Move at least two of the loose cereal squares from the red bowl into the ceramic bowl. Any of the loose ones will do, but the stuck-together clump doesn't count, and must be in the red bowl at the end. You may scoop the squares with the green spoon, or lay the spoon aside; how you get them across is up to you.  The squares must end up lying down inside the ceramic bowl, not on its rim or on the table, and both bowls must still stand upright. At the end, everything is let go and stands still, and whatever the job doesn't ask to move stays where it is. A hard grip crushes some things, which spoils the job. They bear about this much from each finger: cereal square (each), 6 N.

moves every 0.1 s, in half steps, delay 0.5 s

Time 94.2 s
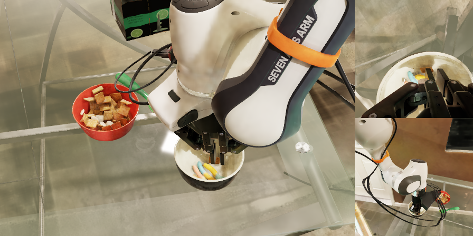C548 R515672384512599509597491479012e567516341

R500510500
R500510500
R500510500
R500510500
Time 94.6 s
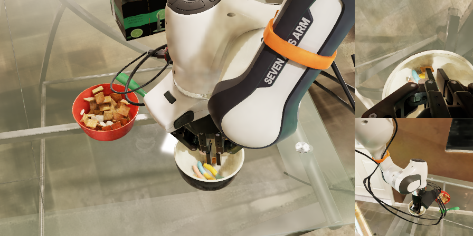C548 R514672384511599509597491479012e567516341

R500510500
R500510500
R500510500
R500510500
R502506501
R501502503
R502502505
R503502506
R502504508
R503504511
R505504512
R505504512
R506504510
R505504507
R506504506
R506504506
R507504504
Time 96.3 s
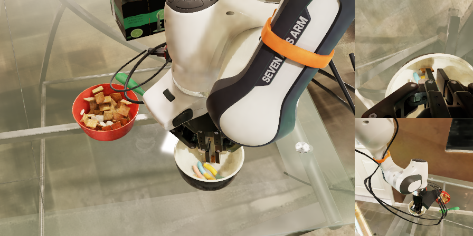C548 R513672385511599510597491478012e566517342

R505504503
R506504501
R505504498
hold
R495494497
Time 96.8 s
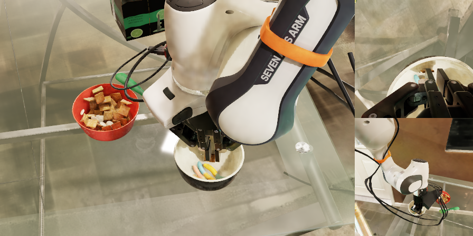C548 R513672386511599510597491478012e566517342

R492488498
R492488498
R494488499
R496488500
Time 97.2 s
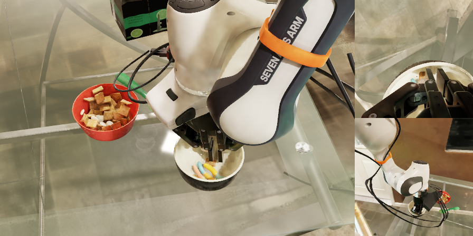C548 R515674387512599509597490479012e565517343

R498490499
R501492498
R504496497
R505500496
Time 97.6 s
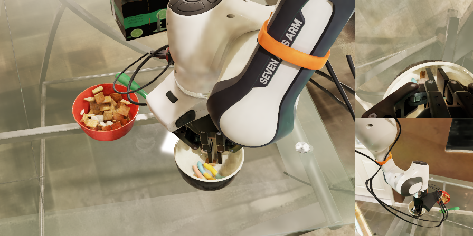C548 R514674387512599509597490479012e565517343

R507500495
R507502495
R506502497
R506500497
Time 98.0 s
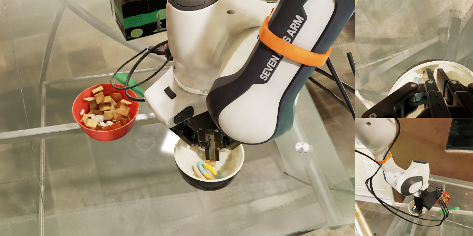C548 R513673387510599510597492479012e566517342

R504500497
hold
hold
hold
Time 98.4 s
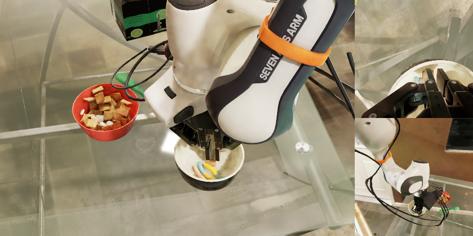C548 R513673387511599510597492479012e566517342

hold
R497476494498500504500
R495454488494500506500
R493418480492500511507
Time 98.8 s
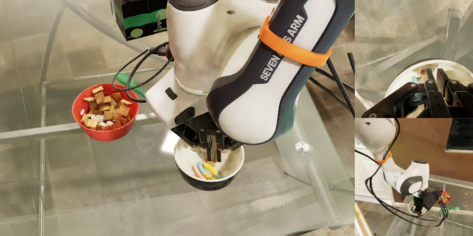C548 R514673386511599509597491479012e566517342

R492392473491500513507
R493370467489498517517
R495360463488498518512
R499396472491498513509
R503438481495500509500
R506476489
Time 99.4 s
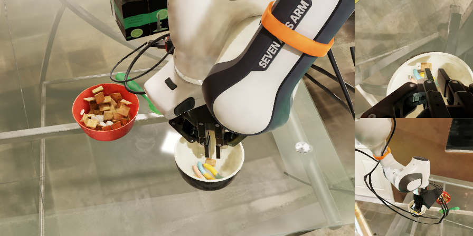C548 R513667385509599506597493479017e572515340

R505502496
R500510500
R498508504
R495506504
